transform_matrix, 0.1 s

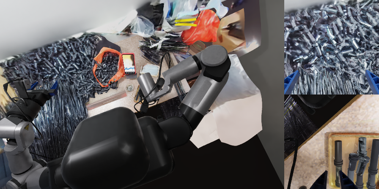R 192 -194 63, -3 -1 -100, 64 77 -3, 17. L 436 310 232, 77 -24 -59, -29 -96 0, 102. Camera 102 -119 875, 15 -5 -99, -35 -94 -1
right matrix: -0.768 0.639 -0.034 0.192 0.640 0.768 -0.010 -0.194 0.020 -0.029 -0.999 0.063; gripper: 0.017
left matrix: 0.561 -0.295 0.774 0.436 -0.176 -0.956 -0.237 0.310 0.809 -0.003 -0.588 0.232; gripper: 0.102

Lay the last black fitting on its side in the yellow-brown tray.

right matrix: -0.741 0.672 -0.015 0.203 0.672 0.741 -0.007 -0.245 0.007 -0.015 -1.000 0.062; gripper: 0.025
